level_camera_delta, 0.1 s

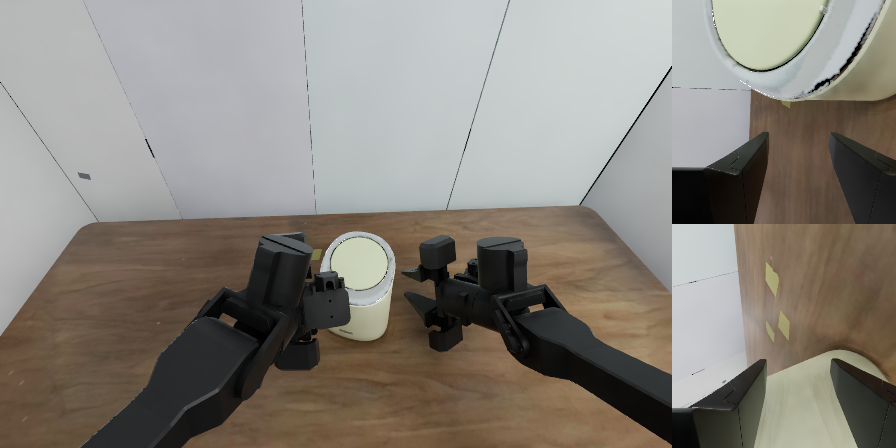R 128 494 354, -57 51 64, 15 84 -53, 39. L -56 433 306, 15 61 78, 9 77 -63, 38. Camera 574, -1 69 72, 100 1 0

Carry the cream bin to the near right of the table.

R500500500500500500501 L498544497509491493501
